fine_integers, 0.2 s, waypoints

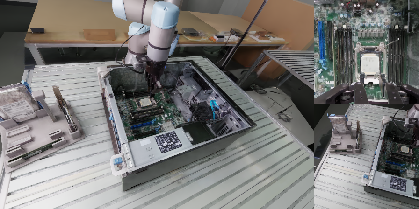R 332 -47 91, 0 0 -100, -100 1 0, 30. Camera 727 -264 500, -57 38 -73, 39 91 18
33203,-4657,9070,-22120,22280,14,2973

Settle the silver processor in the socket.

33362,-4687,9210,-22122,22281,-1,2962
